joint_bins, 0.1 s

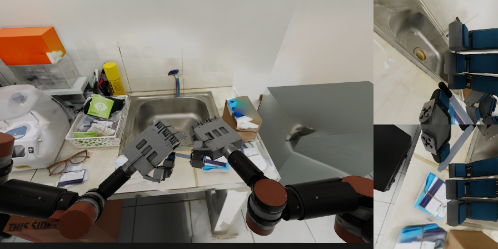R joints 149 -95 -6 91 -21 -73 -94, 488 -42 71, -7 -2 -100, -99 15 7, 0, tips -99 -72 131, -85 -90 120, -50 -86 89, -25 -101 83. L joints -143 -85 16 89 81 -58 75, 509 49 77, 59 -12 -80, 76 -27 60, 0, tips -99 74 130, -84 90 117, -48 87 88, -24 101 77. Torso joints 468. Base. Head 0 46. Camera 129 0 605, 70 0 -72, 0 -100 0

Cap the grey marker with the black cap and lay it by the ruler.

128 128 128 128 128 128 128 0 128 128 128 128 128 128 128 128 128 128 128 128 128 127 128 128 128 128 129 0 128 128 128 128 128 128 128 128 128 128 128 128 128 128 128 128 128 128
